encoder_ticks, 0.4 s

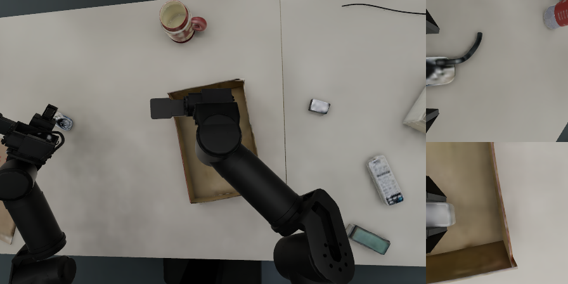R joints -53 -21 63 -76 18 42 73, 512 -76 55, 0 24 -97, 100 3 1, 30. L joints -16 14 10 -93 63 43 76, 499 424 71, 34 51 -79, 84 -55 0, 84. Camera 447 -197 739, -3 13 -99, -2 -99 -13
1449,1809,2765,1186,2252,2521,2883,30,1866,2206,2157,992,2769,2539,2909,84

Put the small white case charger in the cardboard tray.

1463,1822,2767,1226,2248,2494,2859,0,1866,2206,2157,992,2769,2539,2909,85
